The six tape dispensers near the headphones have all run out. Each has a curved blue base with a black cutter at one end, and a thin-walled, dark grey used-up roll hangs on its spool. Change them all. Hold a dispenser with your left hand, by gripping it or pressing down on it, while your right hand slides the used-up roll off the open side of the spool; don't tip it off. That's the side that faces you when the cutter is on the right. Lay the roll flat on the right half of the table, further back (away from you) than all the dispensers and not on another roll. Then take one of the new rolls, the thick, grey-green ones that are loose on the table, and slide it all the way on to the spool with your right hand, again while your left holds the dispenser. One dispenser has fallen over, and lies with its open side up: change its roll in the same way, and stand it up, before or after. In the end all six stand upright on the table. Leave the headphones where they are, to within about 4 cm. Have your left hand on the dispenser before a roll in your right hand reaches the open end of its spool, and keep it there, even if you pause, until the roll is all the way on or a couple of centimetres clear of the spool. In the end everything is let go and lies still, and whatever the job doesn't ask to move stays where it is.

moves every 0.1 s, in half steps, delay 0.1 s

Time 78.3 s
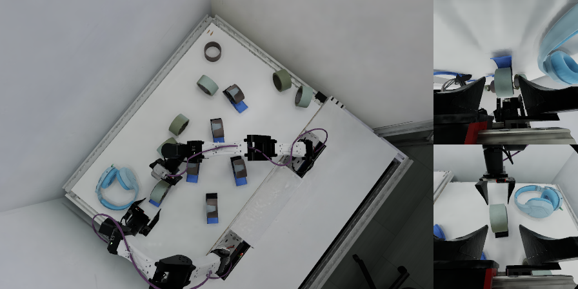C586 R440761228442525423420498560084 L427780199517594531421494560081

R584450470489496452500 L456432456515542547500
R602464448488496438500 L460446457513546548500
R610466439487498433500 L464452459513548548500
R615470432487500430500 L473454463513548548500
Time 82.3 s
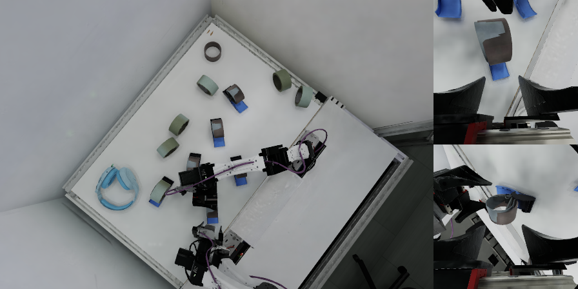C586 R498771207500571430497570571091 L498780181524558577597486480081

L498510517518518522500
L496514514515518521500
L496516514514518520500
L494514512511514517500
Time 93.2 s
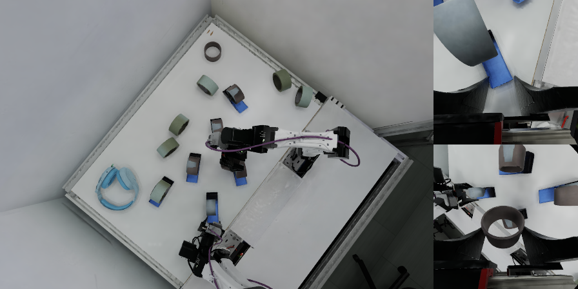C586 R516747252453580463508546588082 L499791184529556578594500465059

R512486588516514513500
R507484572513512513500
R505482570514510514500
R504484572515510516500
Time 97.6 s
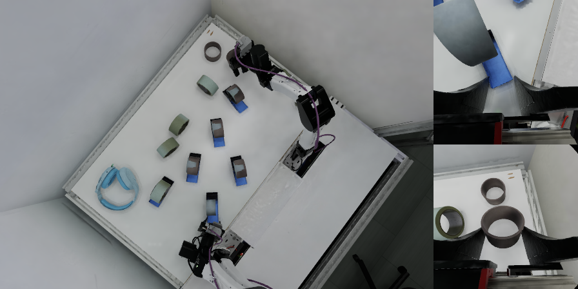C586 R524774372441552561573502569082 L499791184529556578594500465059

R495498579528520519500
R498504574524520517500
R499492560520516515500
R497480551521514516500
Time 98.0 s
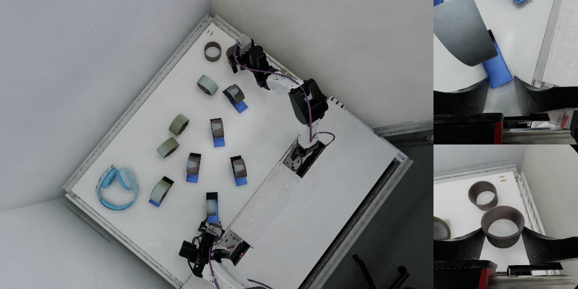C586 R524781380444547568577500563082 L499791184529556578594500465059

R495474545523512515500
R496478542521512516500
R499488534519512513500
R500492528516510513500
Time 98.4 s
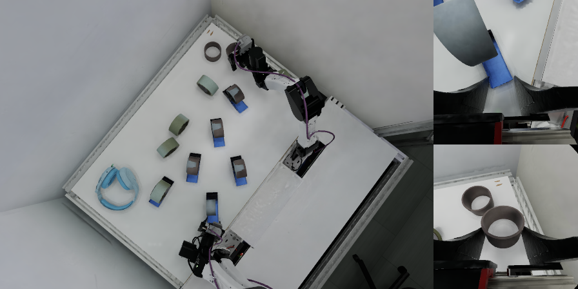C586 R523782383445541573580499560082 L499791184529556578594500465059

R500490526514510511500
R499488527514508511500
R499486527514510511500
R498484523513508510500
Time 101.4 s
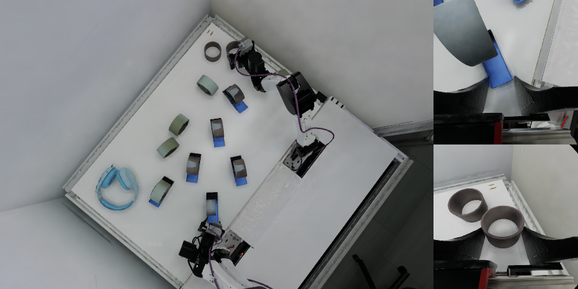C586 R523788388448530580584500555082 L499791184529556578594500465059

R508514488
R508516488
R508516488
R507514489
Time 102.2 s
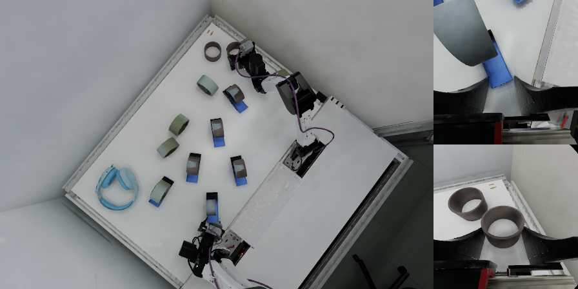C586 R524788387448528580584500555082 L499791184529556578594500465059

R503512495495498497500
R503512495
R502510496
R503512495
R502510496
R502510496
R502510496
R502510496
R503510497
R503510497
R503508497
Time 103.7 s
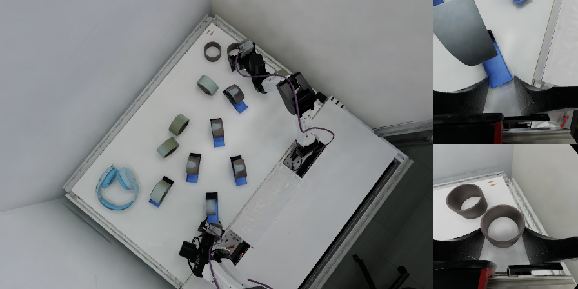C586 R524790387447531579583500556083 L499791184529556578594500465059

R498496501
R497492503
R498490504
R497488505505502503500
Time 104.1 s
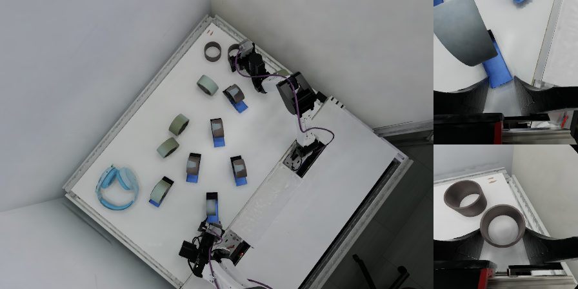C586 R525791386448533578583500556083 L499791184529556578594500465059

R497488505505502503500
R497488505505502503500
R500454503507502505514
R500422500511502507509
R502392499512502508508
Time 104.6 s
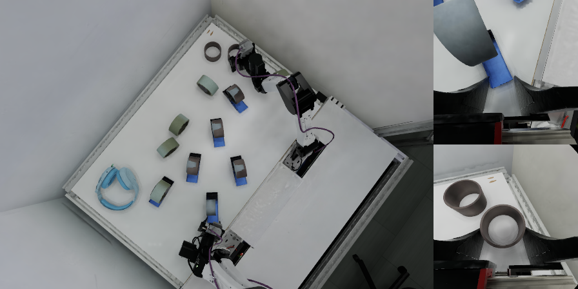C586 R525792386448534578583500555087 L499791184529556578594500465059

R498360501517500512500
R490334490513498507500
R487332474505494503500
R475362450496490495500
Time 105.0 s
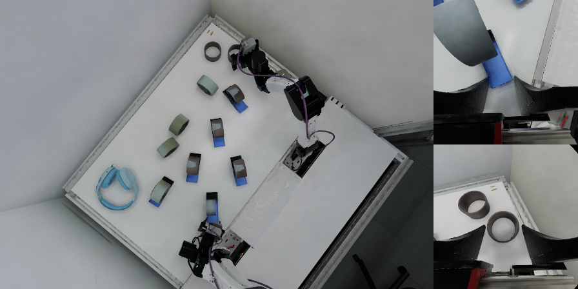C586 R526778384448533579583499555091 L499791184529556578594500465059

R462392438491486492500
R445420429486482489500
R453446445490486490500
R457450444490488490500
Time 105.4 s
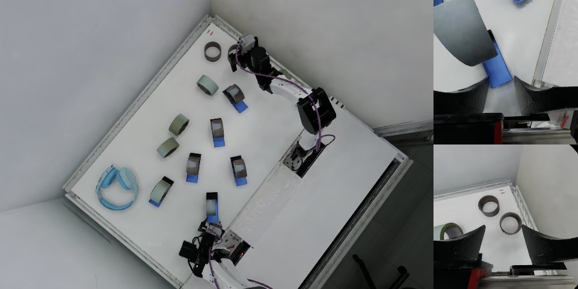C586 R522765375445541573580499560091 L499791184529556578594500465059

R459442443491488492500
R450430432491486492500
R453422448496488498500
R450426445496488498500
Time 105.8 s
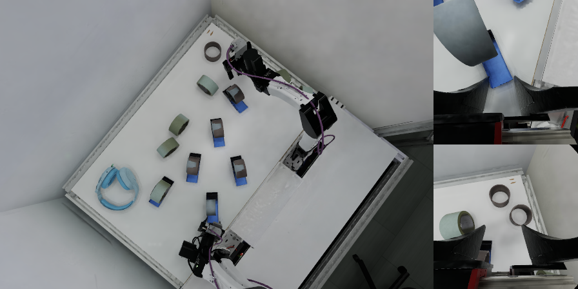C586 R517764365445553564575498566091 L499791184529556578594500465059

R453436442492490496500
R449444431489490493500
R455446444493492498500
R453466445492492496495
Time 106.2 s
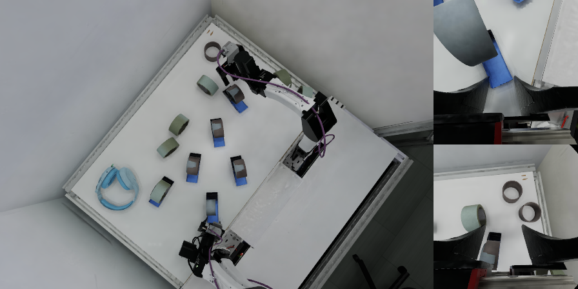C586 R511760355445561557570498571091 L499791184529556578594500465059

R458486452491492495495
R455496454489494493500
R452506457489494493500
R452516459488494494500
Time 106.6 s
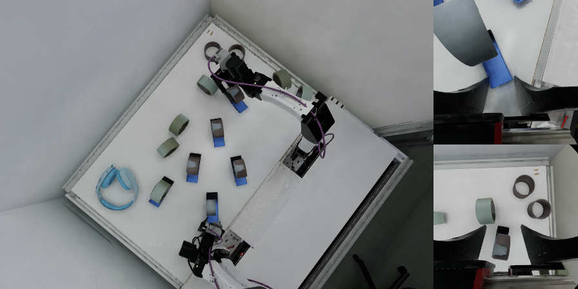C586 R507760347446568550566498575087 L499791184529556578594500465059

R459518469489496493500
R464508481493498498500
R462496487496498501500
R463492489
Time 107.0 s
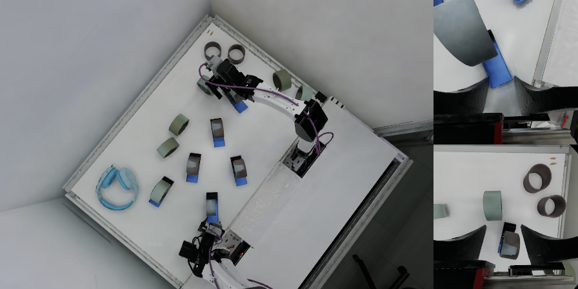C586 R503766341450575542563498578087 L499791184529556578594500465059

R464490493498500504500
R464492493498500504500
R463492496
R464492493499500506500
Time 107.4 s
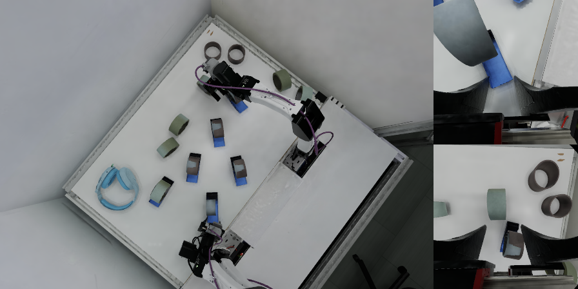C586 R502767338451578540561498579087 L499791184529556578594500465059

R468490495
R470484501501500507500
R471482505502502509500
R472480507503502510500
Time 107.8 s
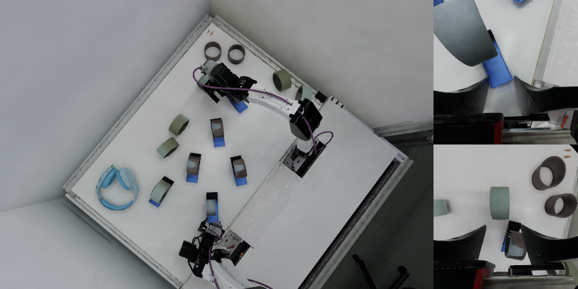C586 R501769337453580538561498579087 L499791184528556578594500465059

R472480507503502510500
R472482507503502510500
R474482506505502509500
R480486504503500507500
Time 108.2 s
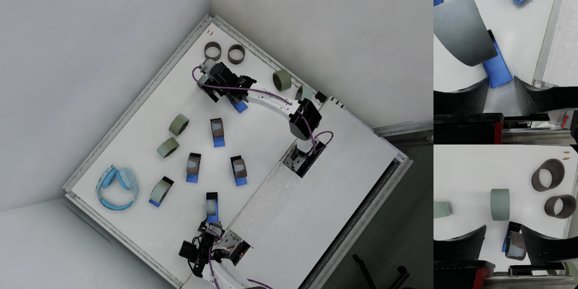C586 R500768337452579538561499579087 L499791184528556578594500465059

R485490504503500507500
R491494508
R493494508
R498498504
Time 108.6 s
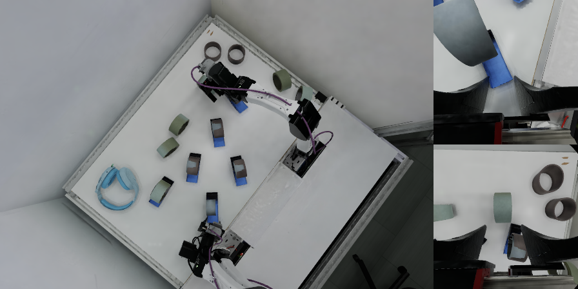C586 R497766337450577539561500579087 L499791184528556578594500465059

hold
hold
R503504497
R503504497
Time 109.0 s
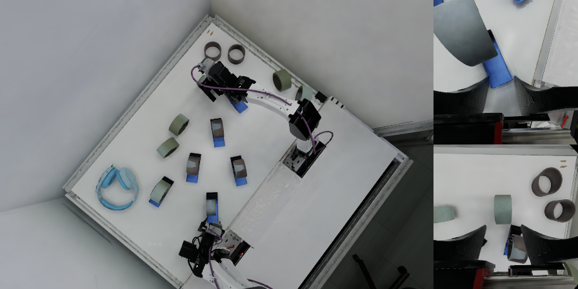C586 R497766338449576540561500579087 L499791184528556578594500465059

R503504497
R503504497
R503504497
R503504497
R503504497
R503504497
R503504497
R503504497
R502502496
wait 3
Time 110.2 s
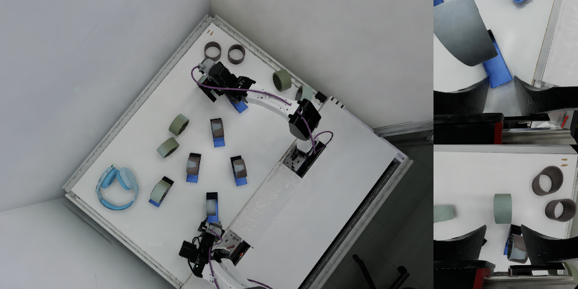C586 R497766337449577539561500579087 L499791184528556578594500465059

R495514504
R488532507
R483546511
R479558512
R483546508
R487524506
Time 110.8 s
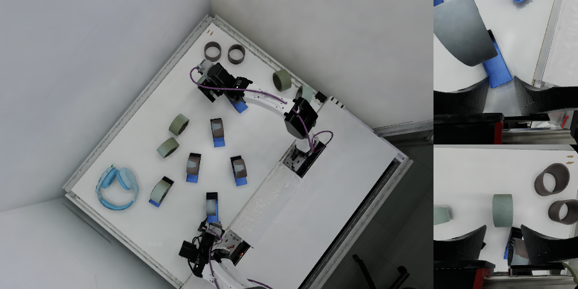C586 R496773338450577539561500579087 L499791184528556578594500465059

R489504506
R489496506
R494500505
R497502503
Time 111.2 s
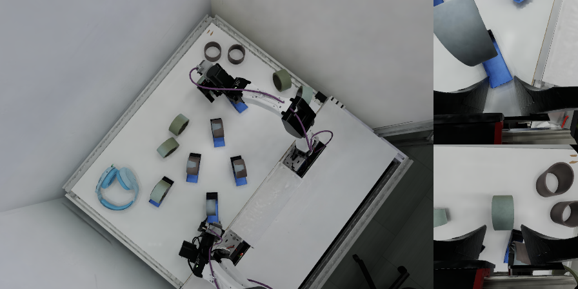C586 R495774339449577539561500579087 L499791184528556578594500465059

R498504501502498499485
R500504500500498497485
R502504499500500497489
hold
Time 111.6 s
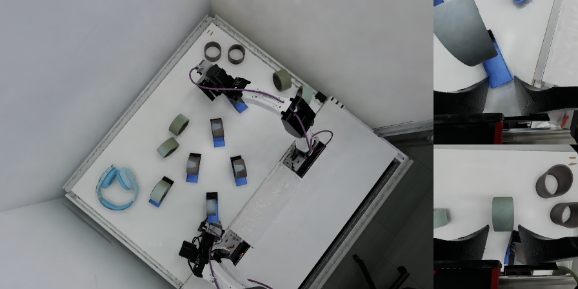C586 R494774339449576540561500579072 L499791184528556578594500465059

hold
hold
R501498502500500500460
R501498502500500500460
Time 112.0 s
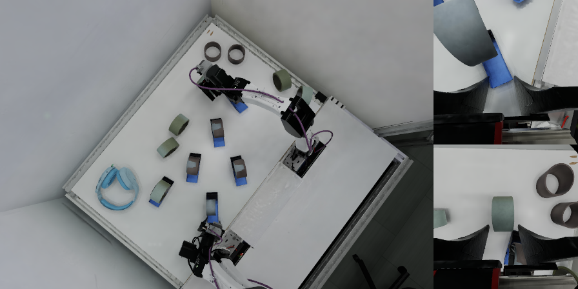C586 R494775339449576540561500579066 L499791184528556578594500465059

R503498500500500500469
R502498499500500500483
R502498499500500500483
R500498500500500500483
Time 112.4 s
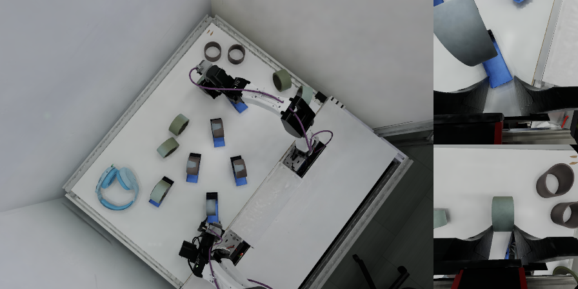C586 R494775339449576540561500579048 L499791184528556578594500465059

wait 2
R502472499501500502490
R502444499504500505490
R502418499505500506490
R500392500508500509490
R498370491511486514490
R497358484514472517490
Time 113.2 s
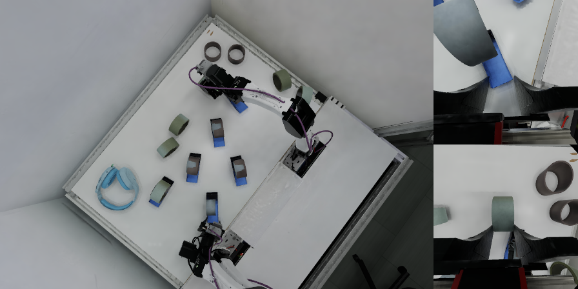C586 R496771338451578538561500579048 L499791184528556578594500465059

R503358456514458517490
R506364431513448516490
R513372405511442514490
R520384388510440512490
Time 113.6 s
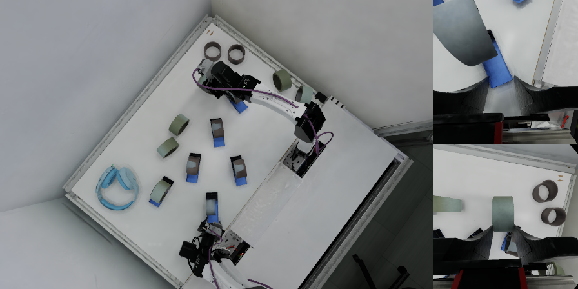C586 R497755334441574534547498588048 L499791184528556578594500465059

R522408381506442511490
R522430384503446507490
R521446398502452506490
R523458401502454506490
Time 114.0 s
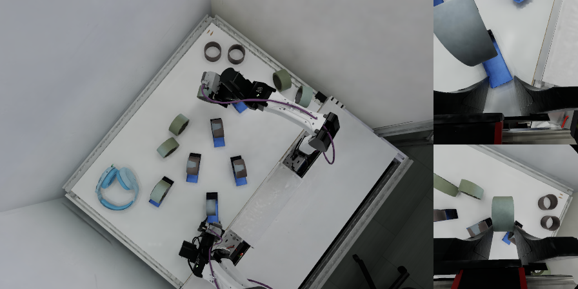C586 R499741319431570520524496597048 L499791184528556578594500465059

R526460399502454506490
R527460403501456507490
R528462401502456509490
R528468401502454512490
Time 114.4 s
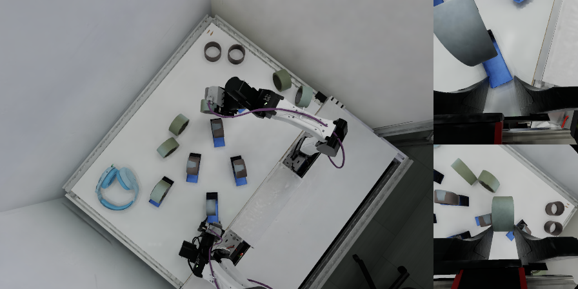C586 R502738306429570507504495600048 L499791184528556578594500465059

R525480407500458510490
R526486405499456508490
R526490405500454510490
R523492414499458508490
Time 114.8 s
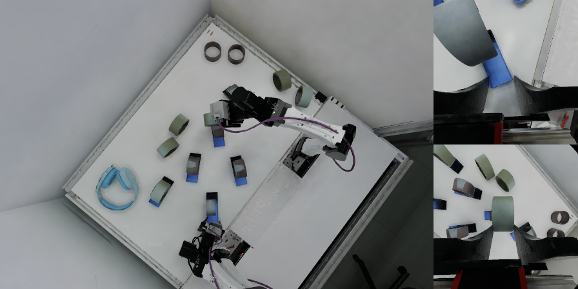C586 R506736293427568494485493599048 L499791184528556578594500465059

R525496407498454510490
R523496404496452511490
R519500418495458509490
R517498409493452511490
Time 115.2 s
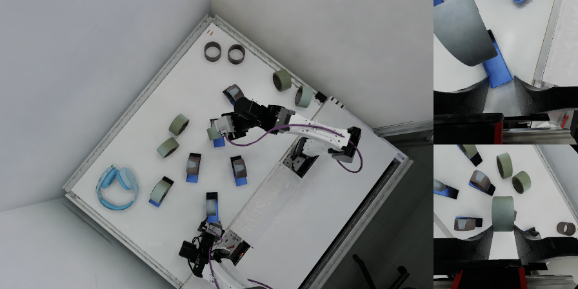C586 R510738281429568480467493594048 L499791184528556578594500465059

R514496406493448511490
R512494423492458509490
R507506417490456503490
R503516415489454499490
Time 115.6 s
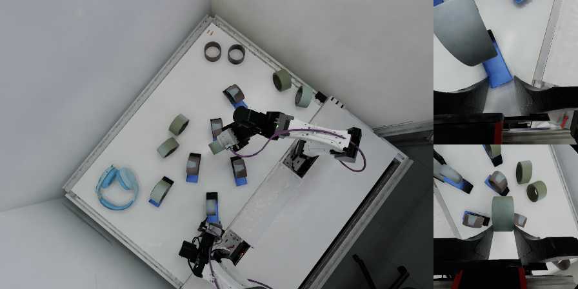C586 R511739270434566465449494586048 L499791184528556578594500465059

R502520423490460498490
R502518411487454497490
R504506407484450500490
R507496394483444504490
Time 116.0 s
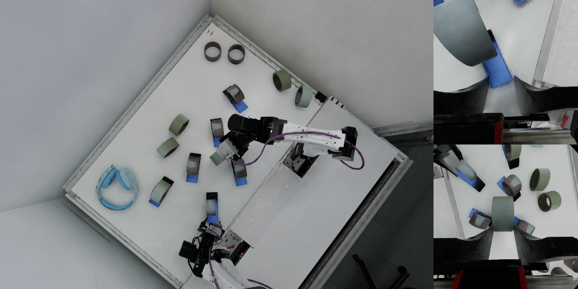C586 R511743261443567453434496575048 L499791184528556578594500465059

R506490384481440505490
R505484408482454507490
R511486409484456505490
R515492408484458503490
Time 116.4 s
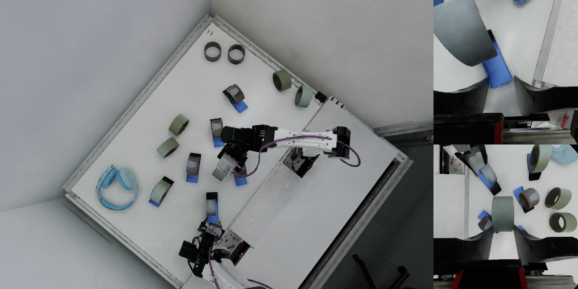C586 R512745247456565438418499558048 L499791184528556578594500465059

R516492412484460503490
R523500404486458501490
R528506408487460500490
R531510405487458500490
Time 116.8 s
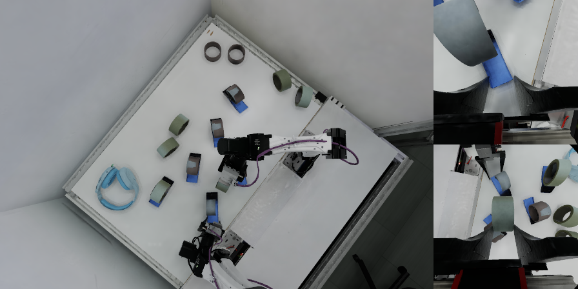C586 R514747235468564430409500542048 L499791184528556578594500465059

R536520401489458499490
R536528404490458498490
R535534407492460499490
R527526429492470499490
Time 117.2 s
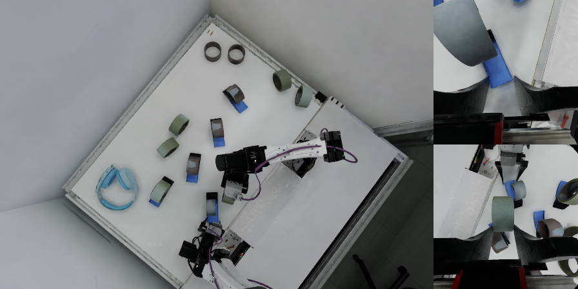C586 R518751222482564426403501524048 L499791184528556578594500465059

R518536434492472499490
R508544434494470499490
R505552427496468501490
R507544435494472499490
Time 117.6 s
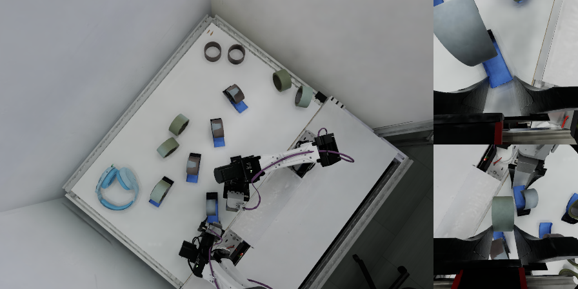C586 R520759213493566425401501511048 L499791184528556578594500465059

R489528452493478503490
R472514469491486508490
R464512475491488508490
R468512477492488506490
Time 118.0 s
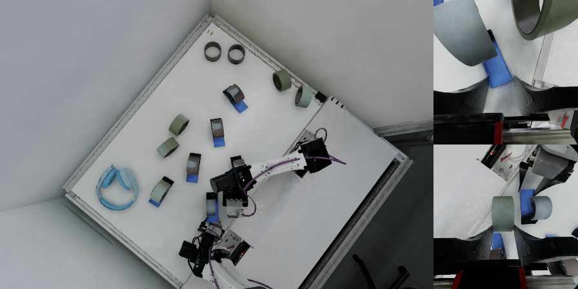C586 R520767207501567426400502501048 L499791184528556578594500465059

R478504479493490503490
R479494481490492503490
R480490485491494502490
R481488487490496500490
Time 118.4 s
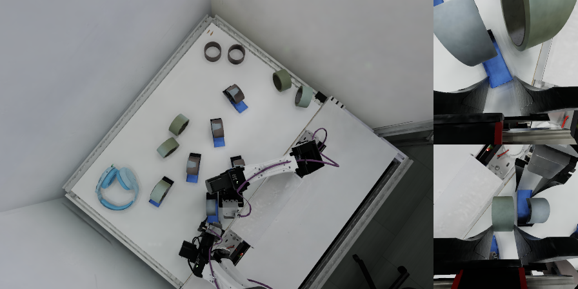C586 R516770206502568426400500497048 L499791184528556578594500465059

R481490487490496500490
R484492490490498498490
R485492491490498498490
R491490492492498496490
